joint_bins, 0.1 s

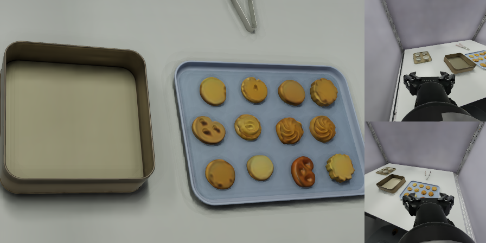R joints -121 72 72 136 21 -33 -38, 300 -334 181, 78 23 -58, 28 -96 0, 102. L joints 129 -72 -75 -135 -27 30 30, 299 362 173, 79 -17 -59, -23 -97 -3, 102. Camera 152 197 702, 35 -37 -86, -14 -93 34

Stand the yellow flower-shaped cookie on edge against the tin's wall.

130 130 125 129 126 124 133 154 128 128 128 128 128 128 128 255
